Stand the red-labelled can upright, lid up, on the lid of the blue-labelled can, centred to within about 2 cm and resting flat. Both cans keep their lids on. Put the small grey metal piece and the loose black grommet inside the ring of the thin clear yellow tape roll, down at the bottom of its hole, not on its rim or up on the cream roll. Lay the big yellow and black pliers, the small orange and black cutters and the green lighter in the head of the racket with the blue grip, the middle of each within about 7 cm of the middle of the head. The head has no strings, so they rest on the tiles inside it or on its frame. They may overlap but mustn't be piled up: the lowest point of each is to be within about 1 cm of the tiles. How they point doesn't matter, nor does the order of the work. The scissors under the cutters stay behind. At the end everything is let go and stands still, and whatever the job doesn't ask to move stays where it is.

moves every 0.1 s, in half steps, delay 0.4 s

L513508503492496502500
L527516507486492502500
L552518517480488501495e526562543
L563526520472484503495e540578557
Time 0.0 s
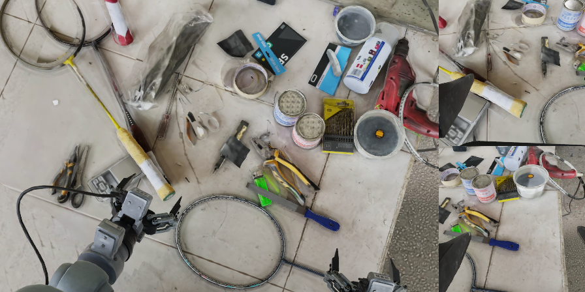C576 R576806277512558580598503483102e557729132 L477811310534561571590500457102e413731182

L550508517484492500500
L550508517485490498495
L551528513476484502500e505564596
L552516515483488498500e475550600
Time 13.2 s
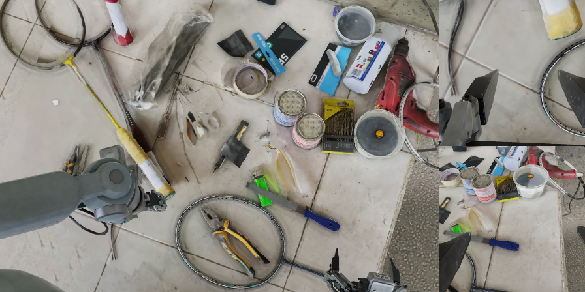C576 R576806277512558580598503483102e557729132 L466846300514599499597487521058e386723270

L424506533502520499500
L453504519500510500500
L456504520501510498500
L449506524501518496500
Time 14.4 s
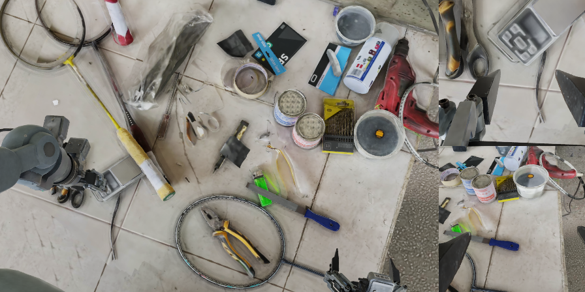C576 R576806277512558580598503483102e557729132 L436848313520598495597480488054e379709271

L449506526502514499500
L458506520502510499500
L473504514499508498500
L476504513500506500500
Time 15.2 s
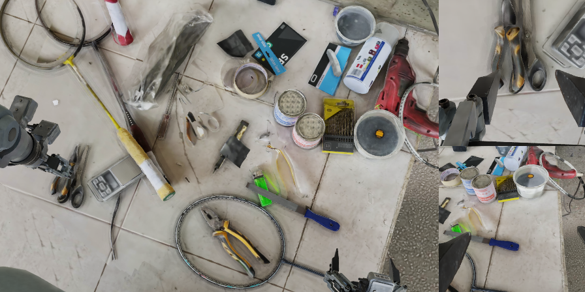C576 R576806277512558580598503483102e557729132 L418850322522597492593477471054e380706274

L484500510501504502500
L488502508500504500500
L493502504
hold
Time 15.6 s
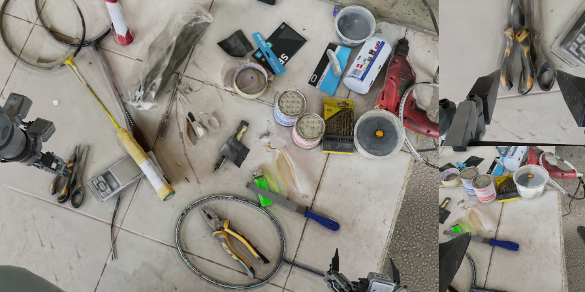C576 R576806277512558580598503483102e557729132 L415851323523597492592475469054e381706277

hold
hold
hold
hold
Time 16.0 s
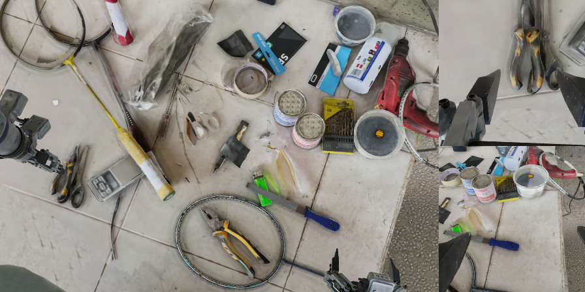C576 R576806277512558580598503483102e557729132 L413851324523597491591476467054e381706277

L508518498
L512534492
L513548488
L508552490
L502538493
L499524496
L498516499e508502514
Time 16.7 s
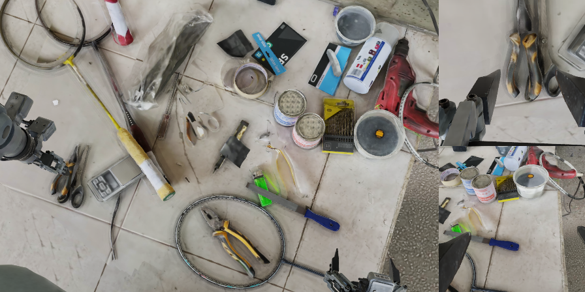C576 R576806277512558580598503483102e557729132 L415855324523597491591475466054e383709278

L501514496e509500516
L499508498
hold
L499500502500500500460
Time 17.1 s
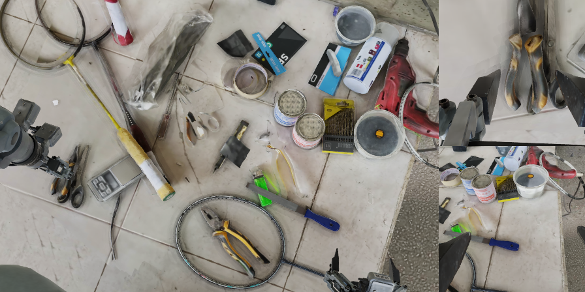C576 R576806277512558580598503483102e557729132 L416862323523597491591475467054e385714279

L500500500500500500460
L500500500500500500460
L500500500500500500460
L500500500500500500460
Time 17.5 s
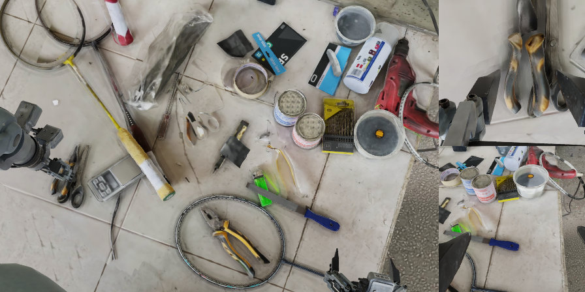C576 R576806277512558580598503483102e557729132 L416863322523597491591476466049e386714281

L500500500500500500460
L500474500
L500448500
L501432502
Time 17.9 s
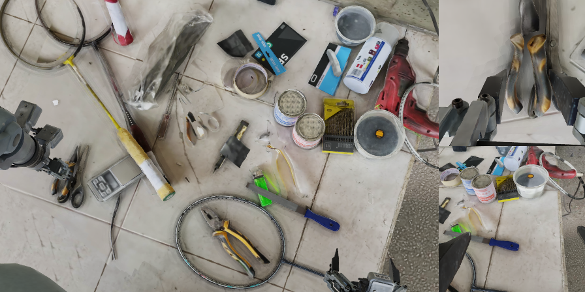C576 R576806277512558580598503483102e557729132 L416863322523597491591476466041e386713281

L509432504
L511460501
L509484502
L506498498
hold
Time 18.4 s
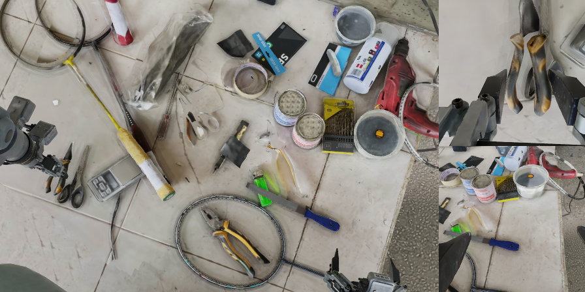C576 R576806277512558580598503483102e557729132 L415854322522597491591476467041e382707279

hold
hold
L520494488501492502490
L539490477499484504490
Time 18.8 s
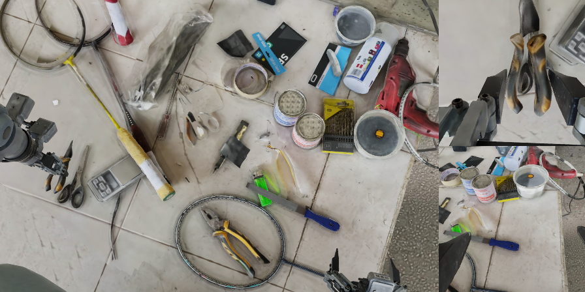C576 R576806277512558580598503483102e557729132 L416850322523597491591476466041e381704278

L562486462499480502490
L572486460499478502490
L569484457499478504490
L548490472498488501490
L547490473498488501490
L550492472499480504490
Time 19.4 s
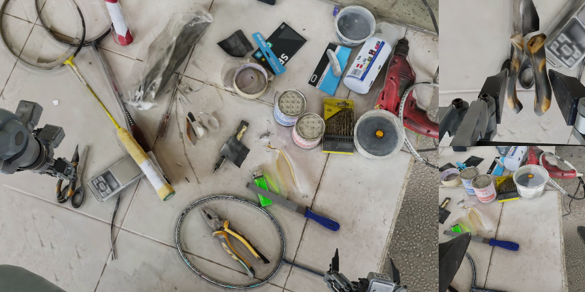C576 R576806277512558580598503483102e557729132 L423849318520598494596479479041e380702277

L574488459499478502490
L552492471500486500490
L551494474501486502490
L554496471500480506490
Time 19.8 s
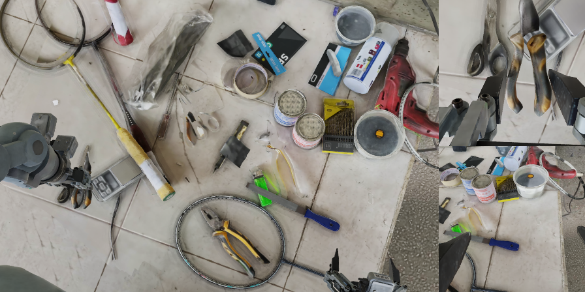C576 R576806277512558580598503483102e557729132 L432847312518598496598482492041e379702276

L578492460497478503490
L555494473498488501490
L550496476500488500490
L555498473499480504490
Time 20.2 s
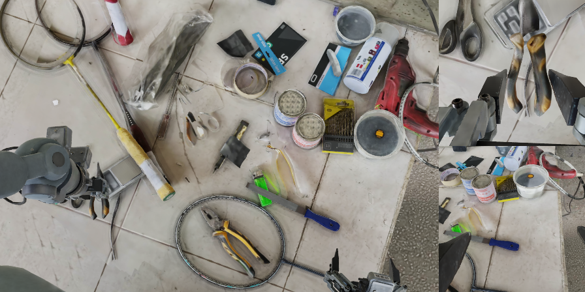C576 R576806277512558580598503483102e557729132 L442846307514599498599486506041e379703275

L576498459499478502490
L553496475500486500490
L549500474498486501490
L555502475499480504490
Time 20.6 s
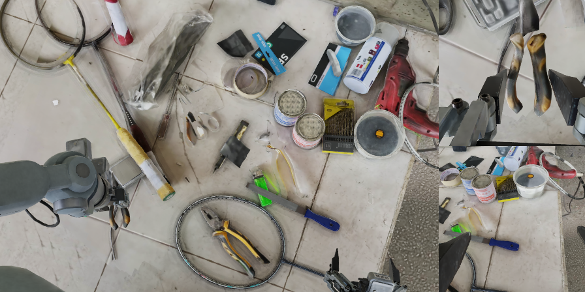C576 R576806277512558580598503483102e557729132 L452845301512599499598488519041e381708276

L577502463499478502490
L551500474499486502490
L548504477499486502490
L556506477499480504490
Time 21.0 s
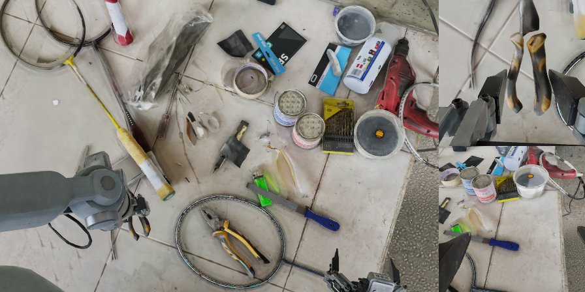C576 R576806277512558580598503483102e557729132 L463845296509600500594491532041e385716277

L574508466499478502490e546570486
L548506479499486502490e531548483
L546508479499486502490
L553512482501480504490
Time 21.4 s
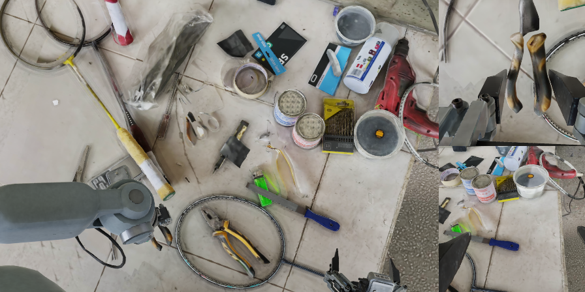C576 R576806277512558580598503483102e557729132 L474846290507600501590494544041e391725278

L570512469499480502490
L542510480499488502490
L539520483499488504490e541546474
L545530484502482506490e553556465
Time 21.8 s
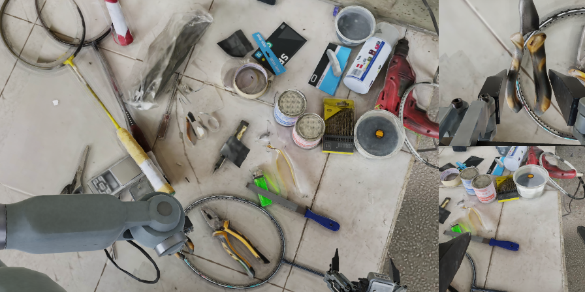C576 R576806277512558580598503483102e557729132 L485847285504600501583496555041e399736276

L559532472499482502490
L533524485499488502490
L514528496501494502490
L504534499e517524464
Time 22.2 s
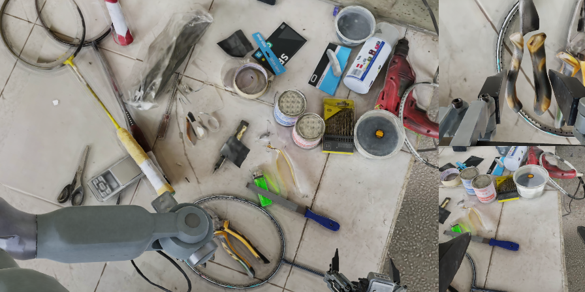C576 R576806277512558580598503483102e557729132 L496850281502600501577498564041e408745273

L504534499e516524458
L501528496499496502490
L500522500
L503518503
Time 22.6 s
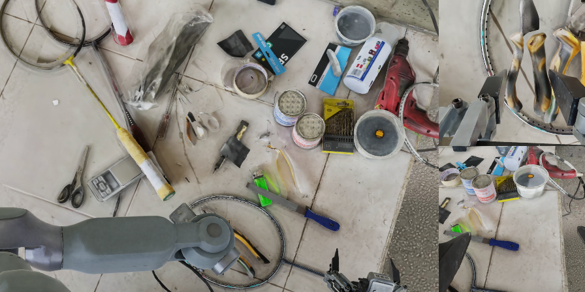C576 R576806277512558580598503483102e557729132 L502855278501600500572499569041e416752269

L502512501e506510476
L501512502e505512472
L499514498
L498518501
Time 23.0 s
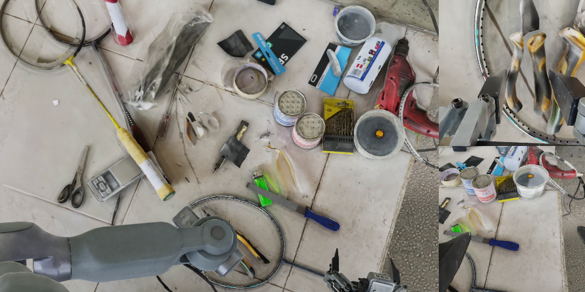C576 R576806277512558580598503483102e557729132 L503860277500600500571500570041e419756264

L501512502
L501506502500500500514
L501504502500500500507e503504487
L501504502500500500506e501504487
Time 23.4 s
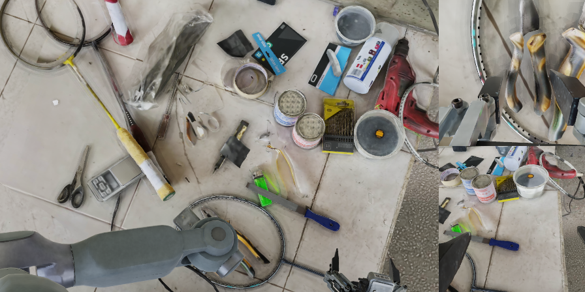C576 R576806277512558580598503483102e557729132 L503863277500600500571500570041e420757261

hold
hold
hold
hold
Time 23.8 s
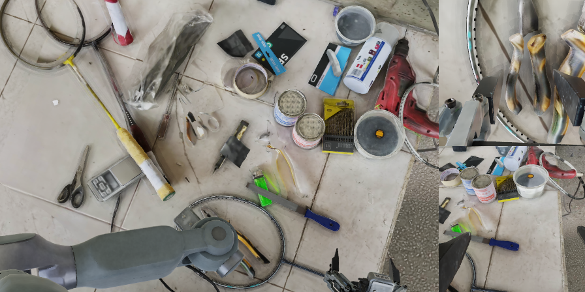C576 R576806277512558580598503483102e557729132 L503864277500600500571500570048e420758260

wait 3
R499510504498492499500 L499478498
R498520509493484496500 L499454498
R501530512490478492490 L507434511501502498500
R502534514488472493490 L514428523501506498500e493494512
R501530512490478494493 L514444523e500498508
R504530514492478492492 L527470538501510498500
